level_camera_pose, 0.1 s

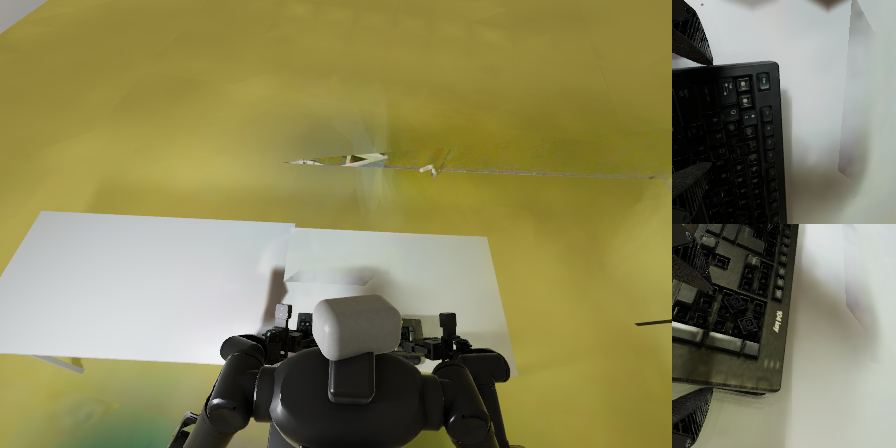R 312 1311 372, -40 81 44, 92 34 22, 92. L -67 1312 395, 41 80 44, 91 -33 -25, 92. Camera 1378, 2 83 56, 100 -3 0
R578828343460581544592534522092 L483828349541580544591467475092

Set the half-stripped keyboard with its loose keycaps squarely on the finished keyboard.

R575829343457579544590536524092 L486829348544578543590464474092
